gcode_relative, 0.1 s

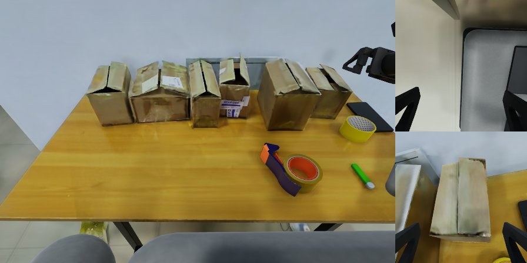R 617 -440 205, 82 9 -57, -6 -97 -24, 89. L 172 239 -340, 15 1 -99, 1 -100 0, 89. Base. Camera 63 58 481, 72 -1 -69, -1 -100 0

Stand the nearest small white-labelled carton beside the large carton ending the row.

T1 G91 G1 X0.0 Y0.2 Z0.6 A0.0 B0.0 C0.0 S90.0
